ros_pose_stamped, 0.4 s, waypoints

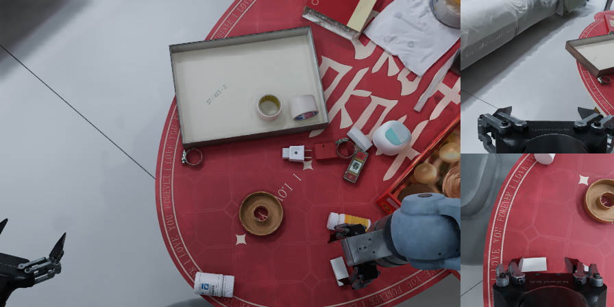R 234 -190 39, -6 25 -97, 98 22 -1, 67. L 299 330 129, 77 -22 -59, -25 -97 3, 104. Camera 163 4 1101, 25 -1 -97, -2 -100 0
right_pose: {position: {x: 0.2335, y: -0.1902, z: 0.0388}, orientation: {x: -0.622, y: -0.772, z: -0.079, w: 0.104}}
right_gripper: {position: 0.0668}
left_pose: {position: {x: 0.2989, y: 0.3298, z: 0.1292}, orientation: {x: 0.886, y: -0.108, z: 0.445, w: 0.071}}
left_gripper: {position: 0.1036}

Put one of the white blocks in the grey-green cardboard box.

right_pose: {position: {x: 0.2182, y: -0.2106, z: 0.0384}, orientation: {x: -0.611, y: -0.781, z: -0.080, w: 0.103}}
right_gripper: {position: 0.0673}
